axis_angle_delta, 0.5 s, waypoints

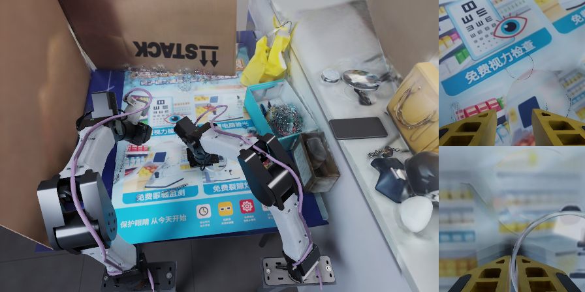R 368 40 18, 28 -1 -96, 10 -99 4, 4. L 416 235 151, 59 -28 -76, -41 -91 1, 27. Camera -114 12 837, 56 -3 -83, -4 -100 1

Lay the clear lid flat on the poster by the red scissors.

right position: -0.3 1.5 -0.1; rotation: 0.63 -0.74 -0.23 3.6; gripper: 0.0
left rotation: 0.47 -0.57 0.67 0.1; gripper: 2.8
